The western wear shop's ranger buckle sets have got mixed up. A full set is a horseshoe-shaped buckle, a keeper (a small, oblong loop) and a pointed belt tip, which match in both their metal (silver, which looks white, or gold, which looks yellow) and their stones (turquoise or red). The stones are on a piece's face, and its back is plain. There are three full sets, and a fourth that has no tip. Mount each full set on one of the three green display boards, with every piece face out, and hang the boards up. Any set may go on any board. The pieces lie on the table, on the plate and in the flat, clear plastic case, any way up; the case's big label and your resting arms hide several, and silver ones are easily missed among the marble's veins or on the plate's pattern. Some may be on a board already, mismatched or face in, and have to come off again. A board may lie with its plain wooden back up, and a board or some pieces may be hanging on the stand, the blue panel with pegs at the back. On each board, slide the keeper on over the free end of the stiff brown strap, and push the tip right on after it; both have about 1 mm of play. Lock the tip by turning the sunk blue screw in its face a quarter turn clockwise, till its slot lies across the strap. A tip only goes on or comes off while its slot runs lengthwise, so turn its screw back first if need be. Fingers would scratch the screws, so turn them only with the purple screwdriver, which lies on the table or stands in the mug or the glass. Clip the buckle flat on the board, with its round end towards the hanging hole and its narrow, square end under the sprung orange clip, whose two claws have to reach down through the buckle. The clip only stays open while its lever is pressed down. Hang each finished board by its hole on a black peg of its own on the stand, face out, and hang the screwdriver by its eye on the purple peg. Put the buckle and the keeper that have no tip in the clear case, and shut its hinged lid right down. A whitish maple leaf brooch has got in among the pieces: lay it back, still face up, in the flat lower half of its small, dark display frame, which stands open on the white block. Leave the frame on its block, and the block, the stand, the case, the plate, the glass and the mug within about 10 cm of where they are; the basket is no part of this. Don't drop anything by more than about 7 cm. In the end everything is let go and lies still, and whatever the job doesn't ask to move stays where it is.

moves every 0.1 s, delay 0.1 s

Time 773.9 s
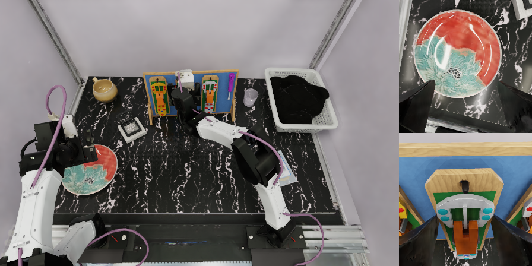C557 R491678418495519598600497506068 L403682342482578560596502527084

R501502504
R501502504
R501502504
R501501504
R501501504
R501501503
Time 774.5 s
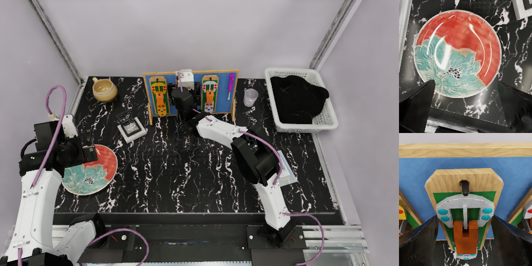C557 R491678419494519598600497507068 L403682342482578560596502527084

hold
hold
hold
R500500500501500501517
